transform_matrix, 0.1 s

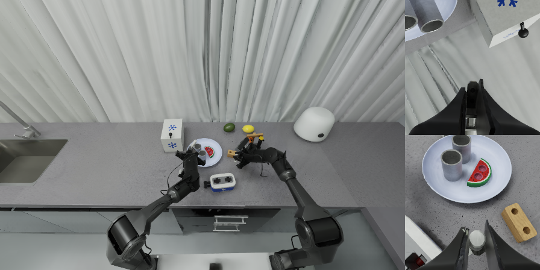R 400 -134 167, 51 50 -69, 75 -66 8, 13. L 425 96 199, 94 7 -32, 10 88 47, 9. Camera -64 31 822, 69 0 -73, -2 -100 -2
right matrix: 0.417 0.750 0.513 0.400 0.561 -0.657 0.504 -0.134 0.715 0.077 -0.695 0.167; gripper: 0.013
left matrix: -0.316 0.098 0.944 0.425 0.477 0.876 0.069 0.096 -0.820 0.472 -0.323 0.199; gripper: 0.009

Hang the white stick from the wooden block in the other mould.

right matrix: 0.363 0.834 0.415 0.369 0.596 -0.550 0.585 -0.114 0.716 0.035 -0.697 0.155; gripper: 0.000
left matrix: -0.316 0.098 0.944 0.425 0.478 0.876 0.069 0.095 -0.820 0.472 -0.323 0.199; gripper: 0.000
